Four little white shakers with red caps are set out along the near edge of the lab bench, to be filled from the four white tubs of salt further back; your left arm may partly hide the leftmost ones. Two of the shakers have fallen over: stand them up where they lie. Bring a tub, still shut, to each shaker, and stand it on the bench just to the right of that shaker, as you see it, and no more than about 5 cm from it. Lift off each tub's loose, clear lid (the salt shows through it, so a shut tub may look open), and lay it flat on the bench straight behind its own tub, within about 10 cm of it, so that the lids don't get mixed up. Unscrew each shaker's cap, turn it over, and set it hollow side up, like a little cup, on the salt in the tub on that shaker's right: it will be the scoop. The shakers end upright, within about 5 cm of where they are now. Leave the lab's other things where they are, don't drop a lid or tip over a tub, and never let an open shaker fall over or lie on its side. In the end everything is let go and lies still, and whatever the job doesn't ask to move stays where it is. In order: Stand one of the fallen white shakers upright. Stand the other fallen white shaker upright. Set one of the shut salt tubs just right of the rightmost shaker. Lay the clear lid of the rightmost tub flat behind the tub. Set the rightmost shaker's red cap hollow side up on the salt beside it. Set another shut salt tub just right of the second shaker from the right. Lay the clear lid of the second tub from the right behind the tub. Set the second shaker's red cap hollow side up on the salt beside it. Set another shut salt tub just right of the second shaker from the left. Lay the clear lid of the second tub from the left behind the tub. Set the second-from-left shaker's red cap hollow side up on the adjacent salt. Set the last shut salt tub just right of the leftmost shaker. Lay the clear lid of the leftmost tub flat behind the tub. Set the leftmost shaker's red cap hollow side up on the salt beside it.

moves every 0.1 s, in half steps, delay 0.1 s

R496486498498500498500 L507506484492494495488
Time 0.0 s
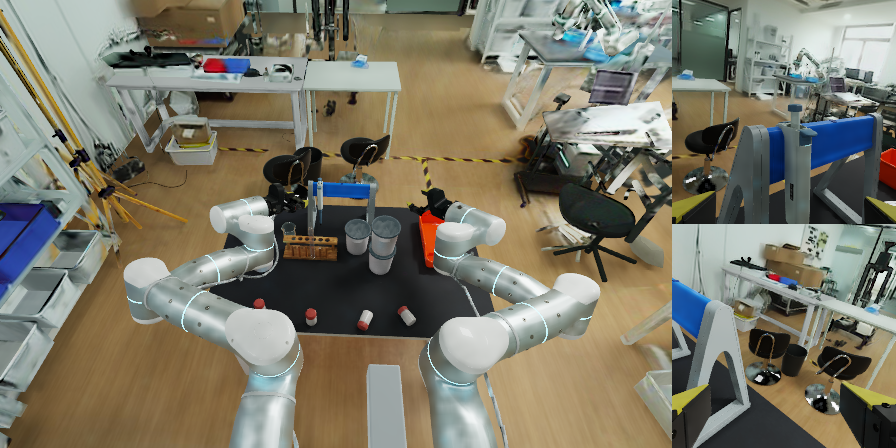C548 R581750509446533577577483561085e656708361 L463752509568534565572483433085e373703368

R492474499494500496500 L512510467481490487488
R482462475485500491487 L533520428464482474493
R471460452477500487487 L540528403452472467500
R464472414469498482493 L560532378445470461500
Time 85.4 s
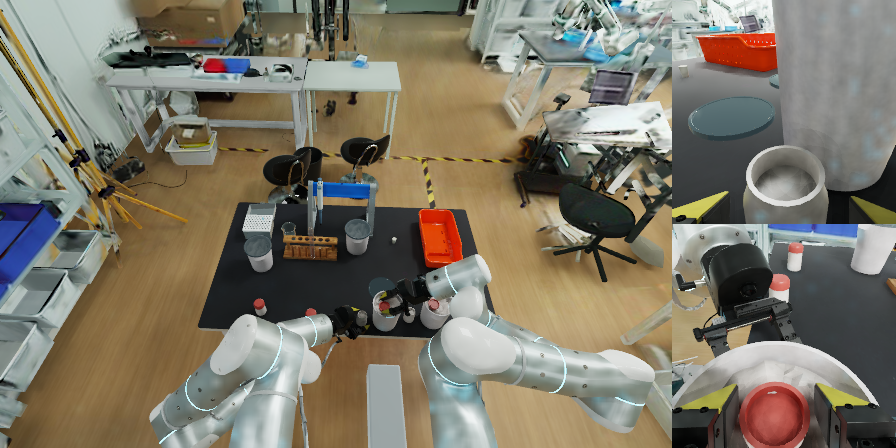C548 R541789403421561496495500600050e662714309 L526813403575550543550500413068e393767299

R502486500 L490488495
R504470500 L481480489
R506452502e502458494 L467466480
R508442501e501452492 L460458472
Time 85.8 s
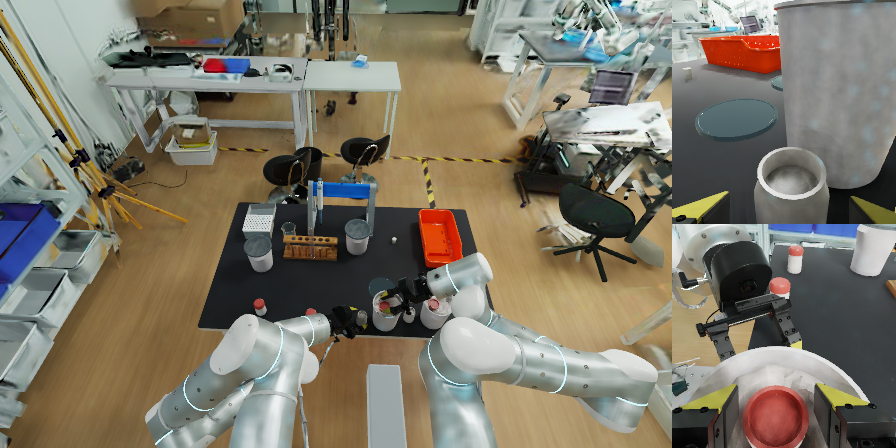C548 R541786403421561496496501600050e662712308 L523810402575550543550500413068e391764298

R504456500 L468462476
R502472500 L483472479e472462500
R500486498 L493484488e482478507
R500494500 L500496494
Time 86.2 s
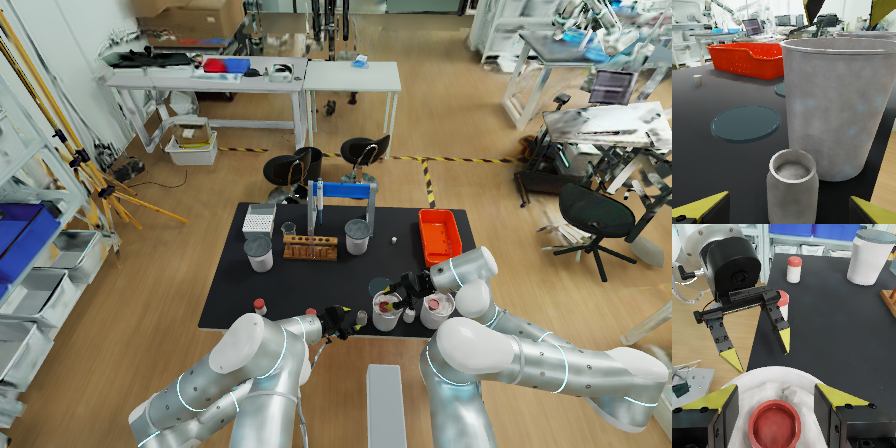C548 R542779403421561496495500600050e663706307 L517804398575550544551500414068e385756295

L504498496
hold
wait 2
R500484500 L500492500
R500470502 L500482500
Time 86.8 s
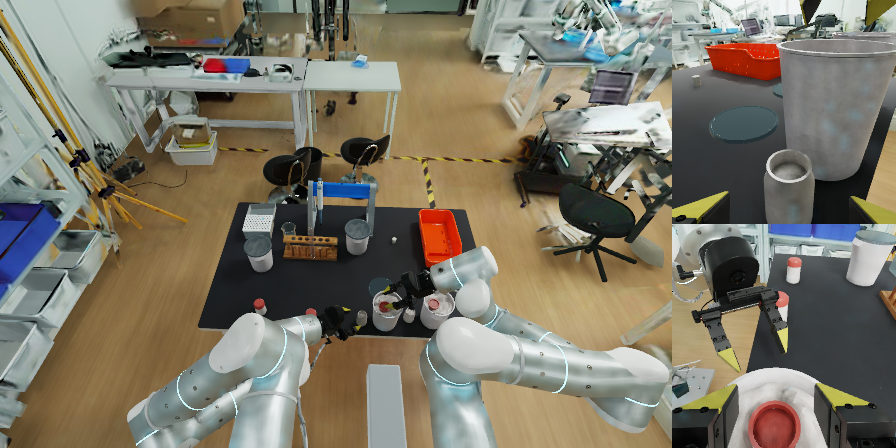C548 R542778403421561496495500600050e663705307 L517804398575550543550500414068e384755296

R501458520502500496525 L499450508500502502509
R500452536502500496525 L495422516500504504509
R498466564504500494513 L489390541503508508500e455450553
R499484586503500490500 L487376555503512512500e443440586
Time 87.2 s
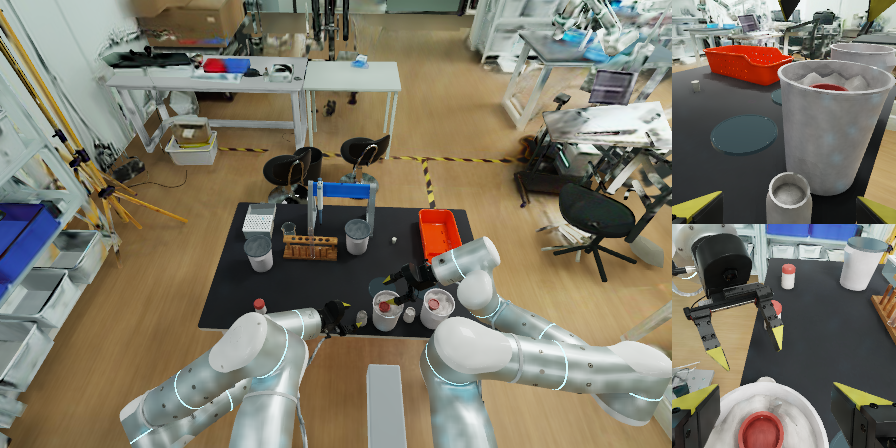C548 R543770408422563497497501600074e663701312 L517795399574553540549498413076e381750298

R502496602501500488500e501474614 L487376573507516516500
R503498608501500488500 L489384581507516516500
R501502608503500488500 L486418601505516518500
R501502610503500490500 L485446615505518518500e477446646
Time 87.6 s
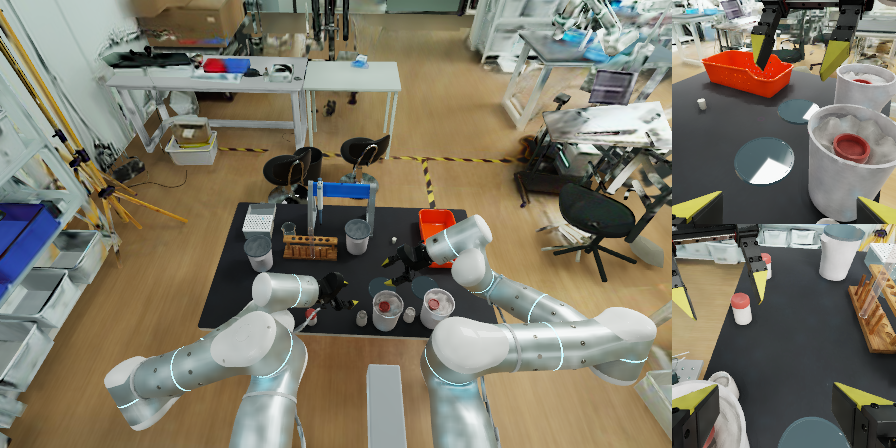C548 R543769427427568497498501600074e663697331 L513775411572562531540500408076e371738318

R501500610501500490500 L480474632503516518500
R501502612501502488500e473466604 L479492640501516518500
R501500612501502488500e466464600 L479496644499516516500
R501502608501500488500 L477498646499514516500
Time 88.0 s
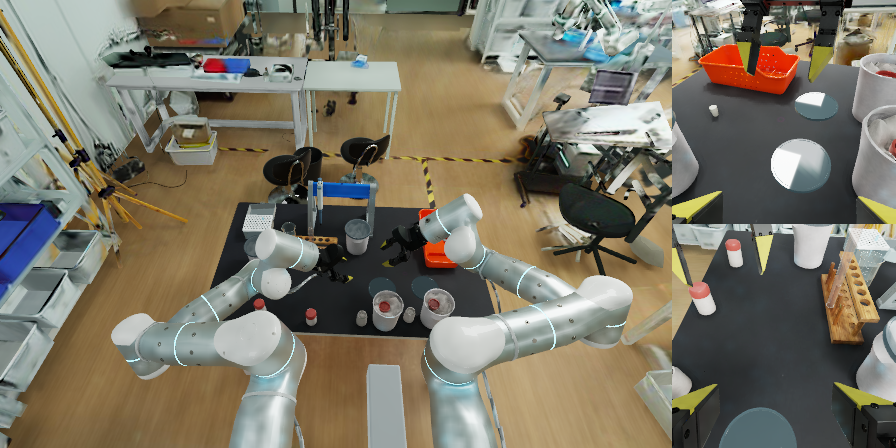C548 R543769447432573499499501600074e659693350 L510770434568570521527503404076e370730344

R501502610501500488500 L477498646499514516500
R501502610501502488500 L479498644499514516500e536456618
R501510610503502488500 L481506643497514516500e544456617
R501518606503502490500 L483516641497514516500
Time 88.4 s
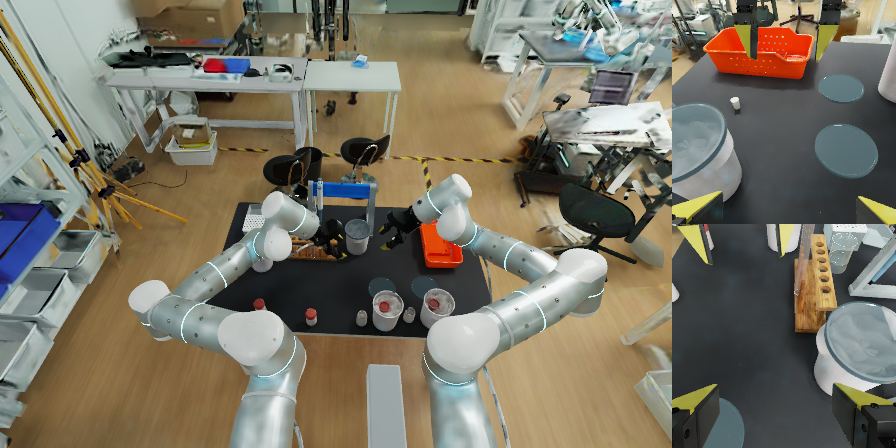C548 R544770468438578499500501600074e652688367 L506771459562578511514504401076e375723367

R500530602501502490500 L485524641497514514500
R500540600499502488500e441492582 L485528639495514512500
R501540586499502488500e444492572 L486526621495510510500
R501538572501502490500 L489522607497508510500
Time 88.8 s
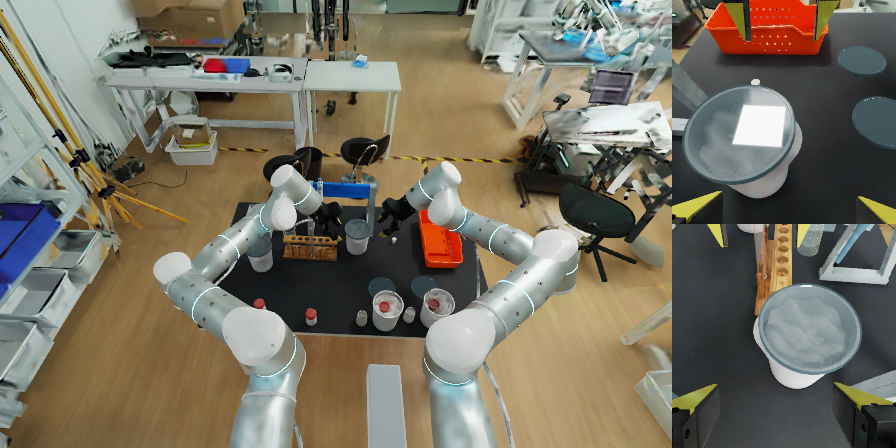C548 R544775487443582501501500600074e643688381 L503776484555584501501501400076e386718387

R501522540 L492512563498504506500
R501510516 L498504528
R502502504 L496502504
hold
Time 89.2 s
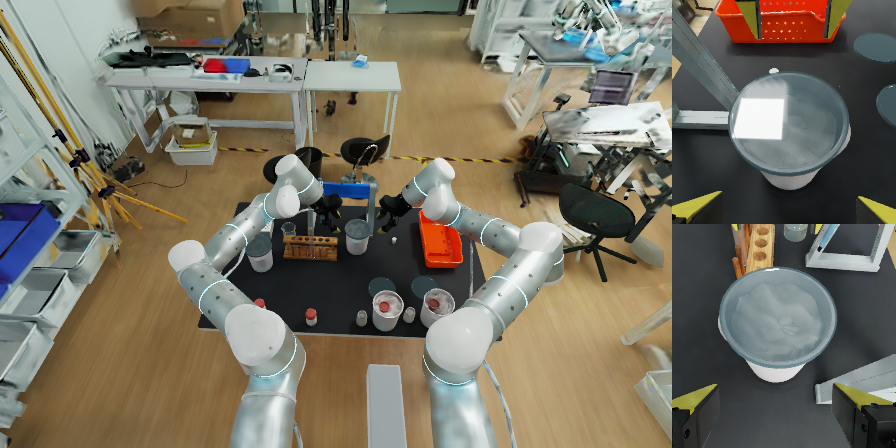C548 R544778493446584501502500600074e638688388 L502778494552585499498500400076e393717395

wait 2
R496512502 L502512502
R494526502 L506524502
R488554499 L514552501
R482574499 L518572501
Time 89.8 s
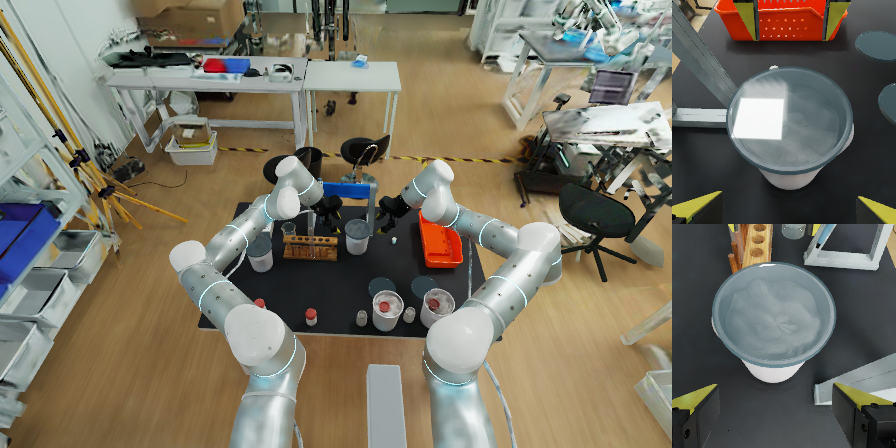C548 R543782494446584502502499600074e637690389 L503782495552585499498500400076e394718395

R478582495 L522580499
R474580496 L526576498
R472564498 L530562498
R470550496 L532550498
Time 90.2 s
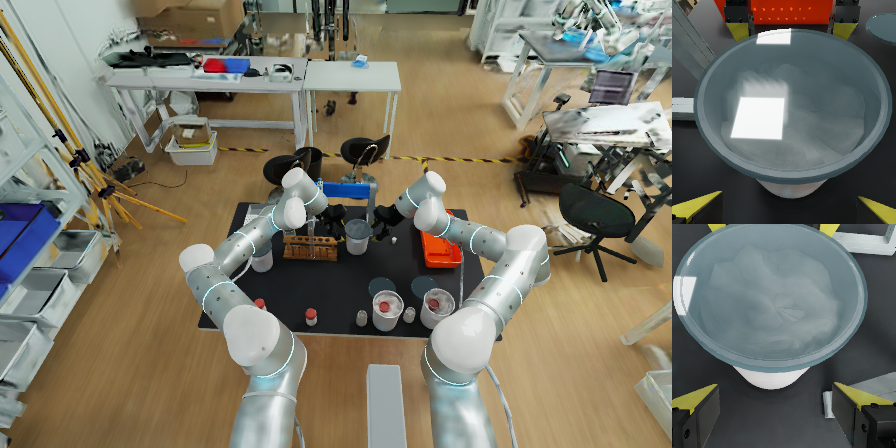C548 R539796495446584502502499600074e634697393 L508795495552585499498500400076e397724397

R474532498 L526532500
R480522497 L522520501
R486512499 L514508503
R490504499 L510502501
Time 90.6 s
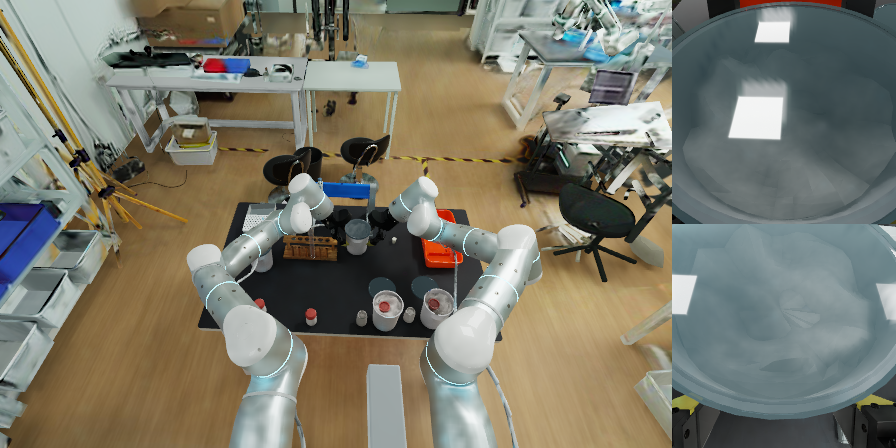C548 R534801495446584501502499600074e631700396 L513801494552585499498500400076e400727399

R492500501 L510500501
R490500501 L512500499
R488494499 L512494499
R488488499 L512488497
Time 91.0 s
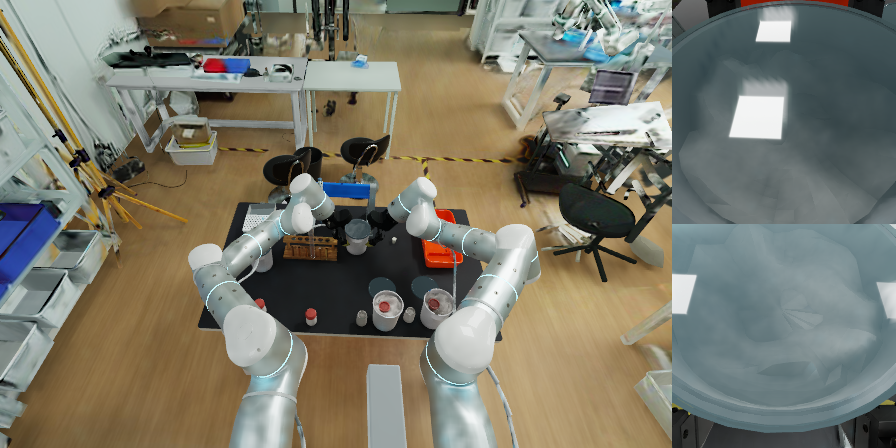C548 R533802495446584501502500600076e630700397 L513802495552586499498500400077e401727400

R488472499 L512472497
R488456499 L512456497
R490454501e500472498 L514452499
R490460503e500476498 L514456499
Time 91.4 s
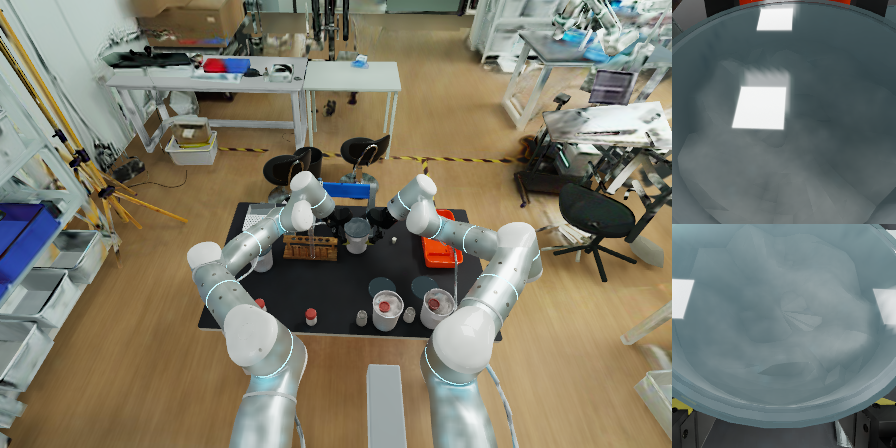C548 R533798494447585501502500600076e630698396 L513798495551586499498500400078e401725400

R490476499 L514472497
R490484499 L514482497
R490490499 L514488495
R490492499 L512488497
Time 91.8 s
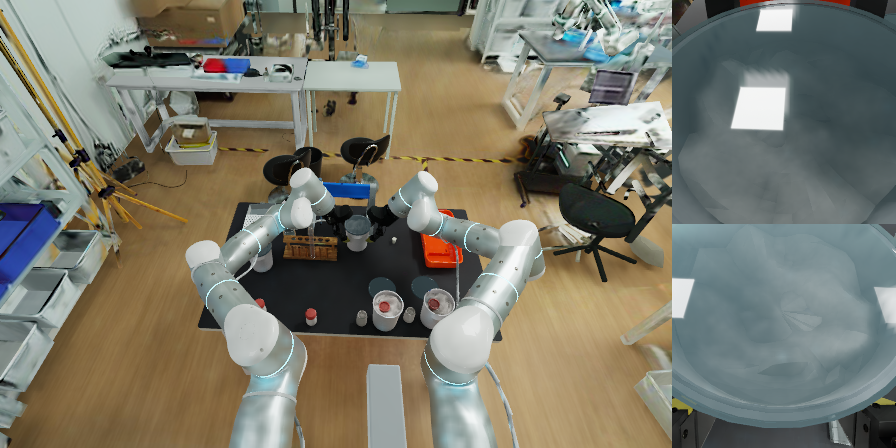C548 R533795495447585502502500600076e631695396 L513795495551586499498500400078e400724400

R490492499 L512488497
R490492499 L512488497
R490492499 L512488497
R490492499 L512488497
R490492499 L512488497
R490492499 L512490497
R490494499 L512490497
R490494499 L512490497
R490494499 L512490497
R489486491 L511484489
R489480483 L513476481
R489476455 L513472453
R489476429 L511472427
R488482401 L512480399
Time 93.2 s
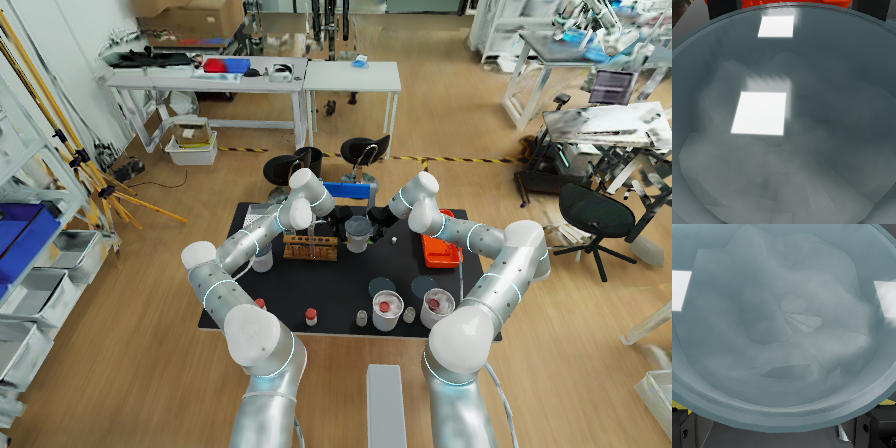C548 R533792489447585502503500600076e634693393 L513792490551586499499499400078e397723397

R487488385 L509486385
R480492375 L504490375
R476494373 L500492372
R470494374 L494492372
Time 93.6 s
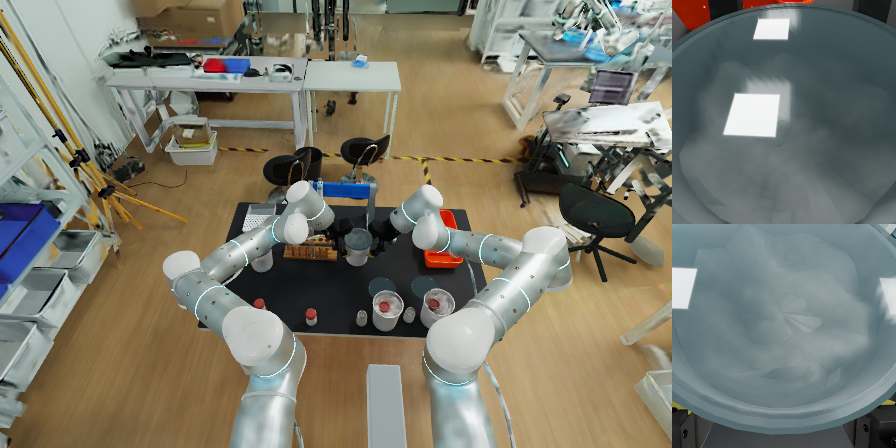C548 R532791469447585503503499600076e641688383 L512791469551586500500500400078e387721387

R468494374e516464465 L490492372
R462494374e508462475 L484492375
R458496372 L478494373e453476419
R452496377498498502500 L474494375e454472413
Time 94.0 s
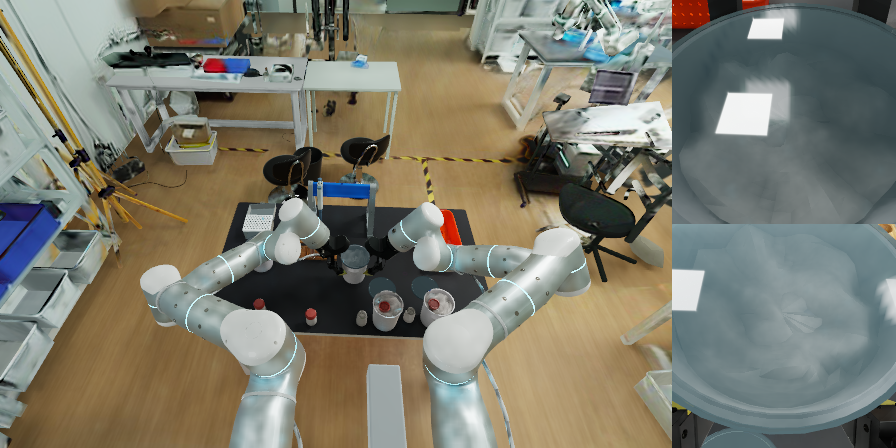C548 R527791447447585503504499600076e645682377 L507791447551586500499500400078e377719372

R450496377 L470494376
R444496379 L466494378498504498500
R440496382 L462494380
R439500388 L461496386
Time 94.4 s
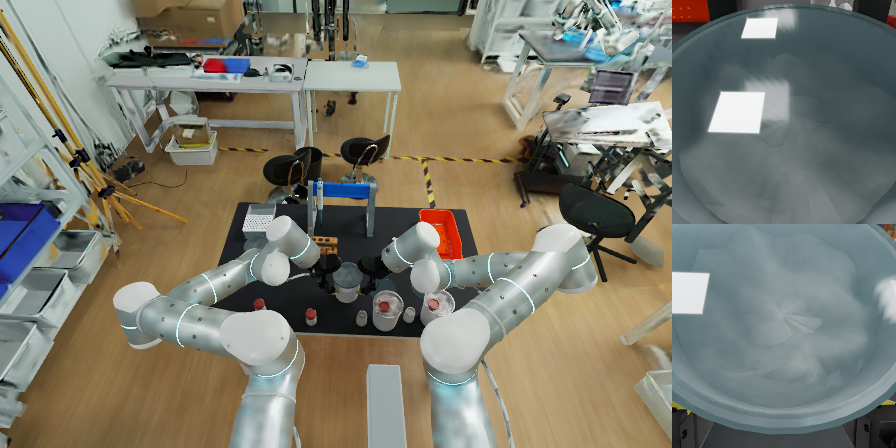C548 R519791425447585503505499600076e643677377 L499791426551586499498500400078e369713353

R439502392 L459500388
R450514413e436476562 L470512412
R462528434e434490566 L482524431
R478536461 L497530458
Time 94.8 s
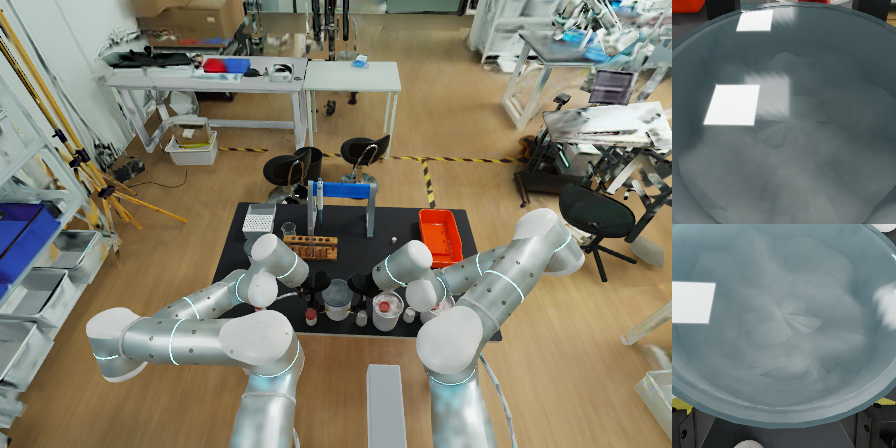C548 R510793408446584503504499600077e634672386 L490793409551586499497500400079e364710333

R489536481 L507532478
R494526494 L509522491
R494518496 L510514495
R498510498 L506506498
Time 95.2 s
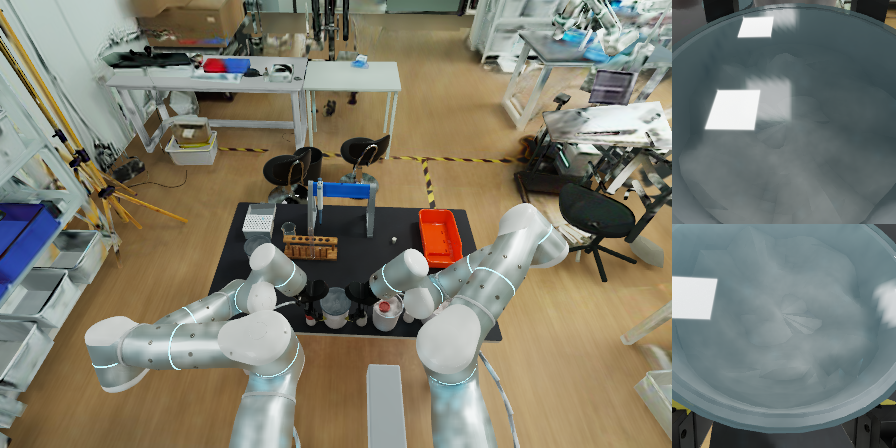C548 R509799405447585502503500600077e628674392 L489799405551586498497499400079e364712329

R502506498 L502504498
R508502499 L496500498
R514500499 L488500499
R518500501 L486500501
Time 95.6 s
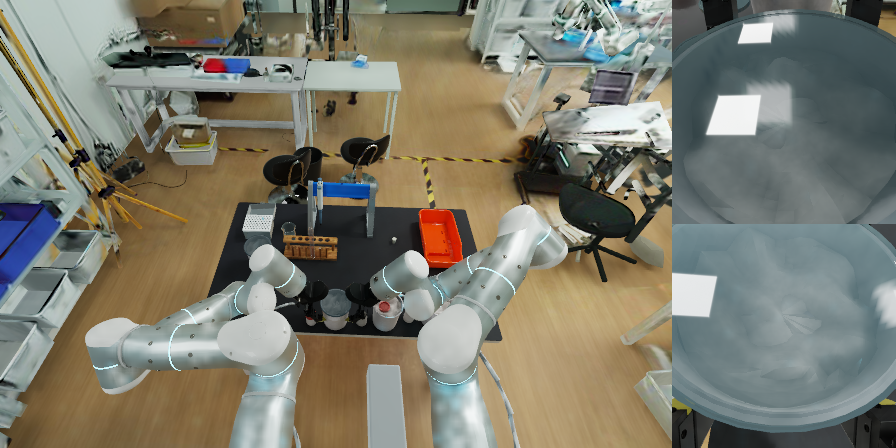C548 R509800405446584502502499600076e629676393 L489800405552586498496500400078e364713328

R518502499 L484502501
R512502497 L490502501
R506502498 L494502500e500490500
R504502498 Le500490502
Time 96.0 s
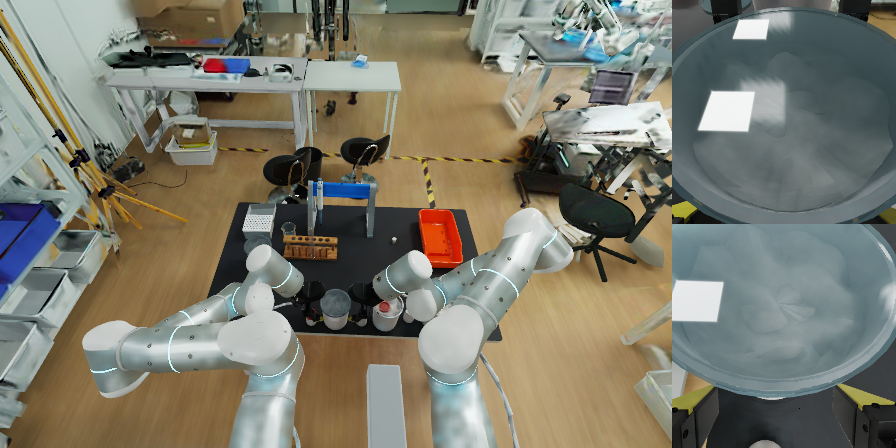C548 R511800405446584502502499600075e632676390 L487800405552585498497500400078e364712327

R504502498
hold
hold
hold
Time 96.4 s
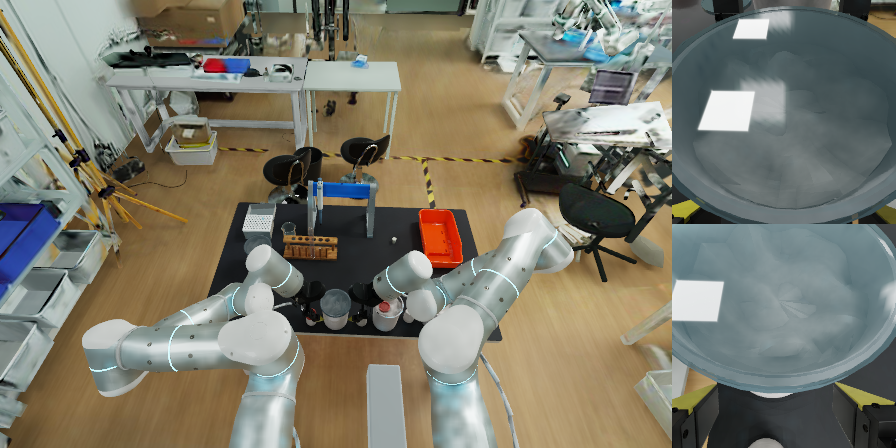C548 R512801405446584502503499600075e632676390 L487800405552585498497500400078e364711327

hold
R506494500500502498500 L490496501
R512488499 L484490501
R520476499500500496500 L474476502
R526464500500500494500 L470464502500500502500
R518448505502502498484 L476452504502500502483
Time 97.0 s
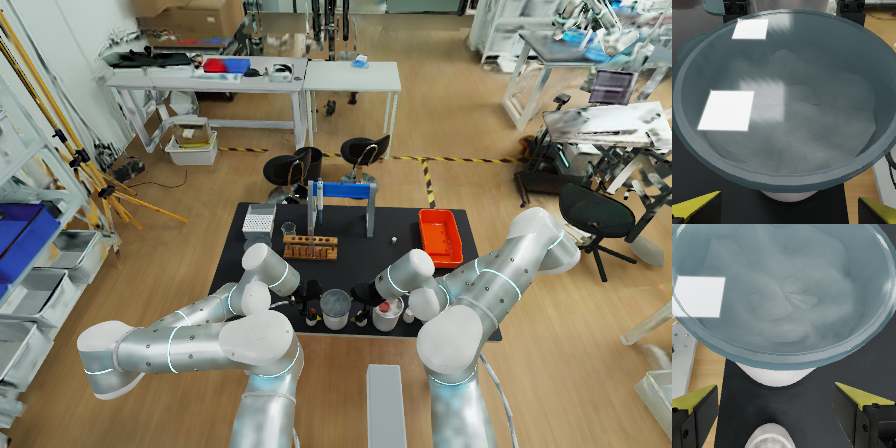C548 R515798404449586501503501600075e633672386 L483797405552586497496499400078e364707324

R506436506502502500484 L488442501502500502483
R496444504500502500492 L502448500502500502491
R486452505 L510458499
R482472503 L518476497
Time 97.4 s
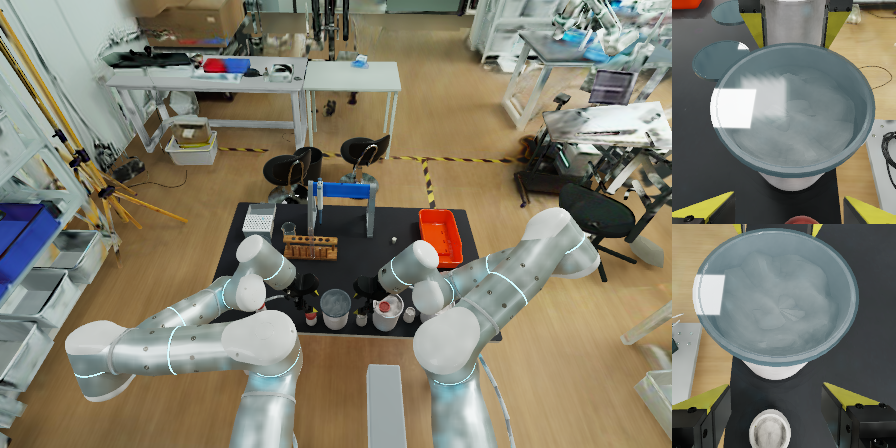C548 R517789404450586501504501600060e636664378 L481788405550586498497500400061e364700321

R482486503 L518488499
R484496503 L518496499
R484498501 L516496499
R488500503 L514496499
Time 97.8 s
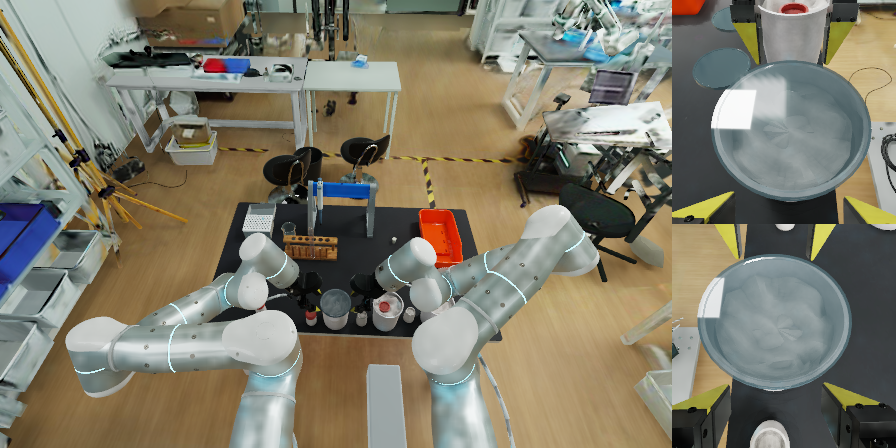C548 R514786404449586501504501600060e635662379 L484786405550586498497500400061e364699323

R490502505 L512498499
R492496504 L510492499
R492490503 L508488499
R494476500 L508476499
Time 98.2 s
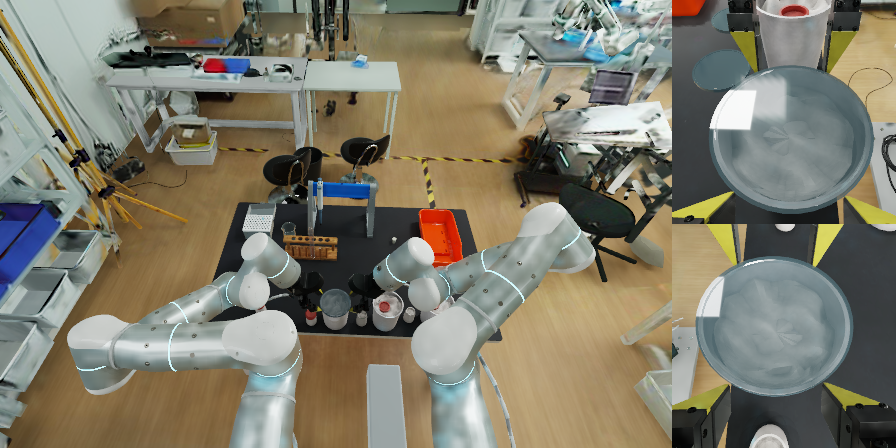C548 R513786405450586501504501600060e633661380 L485786405550587499497500400061e364699324

R494466500 L508464497
R492464501 L508466497
R492470501 L508472497
R492480499 L508482496
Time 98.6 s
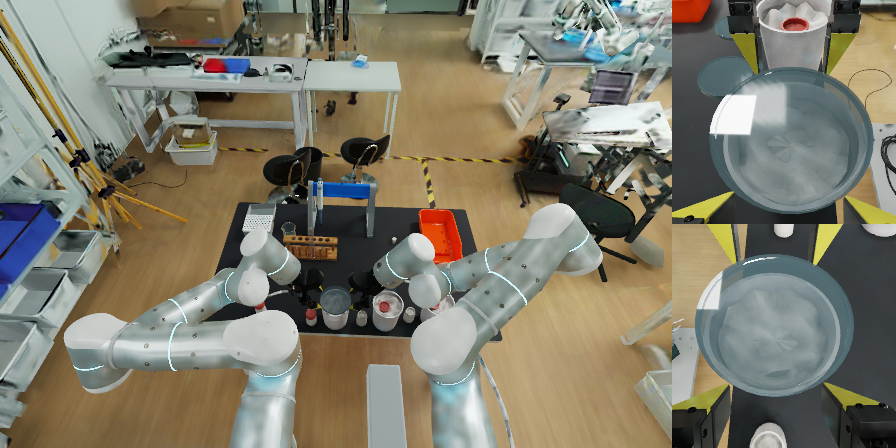C548 R513781405450587501504501600060e635659377 L485781406550587499497500400061e364696324

R492488499 L506490496
R494494496 L508494494
R494496496 L508494494
R494496496 L508496494
R494496496 L508496496
R494496498 L508496496
R494496498 L508496494
R494496496 L508496494
R494496496 L508496496
R494496498 L508496496
R494496498 L508496494
R494496496 L508496494
R493496516500494502500 L509496509498496498500
R494496534500490502500 L510496523498492498500
